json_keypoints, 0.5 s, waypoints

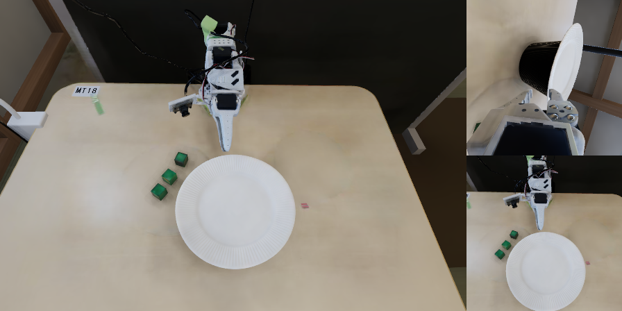R 188 2 97, 87 2 -50, 49 15 86, 21. Camera 441 -11 456, -54 6 -84, 5 100 4
{"arm": {"points": [84.3, -0.2, 156.3, 178.4, -0.6, 79.1, 198.3, 5.3, 114.0]}}

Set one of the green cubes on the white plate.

{"arm": {"points": [86.7, -14.4, 153.2, 166.9, -44.1, 65.9, 193.1, -17.4, 93.2]}}
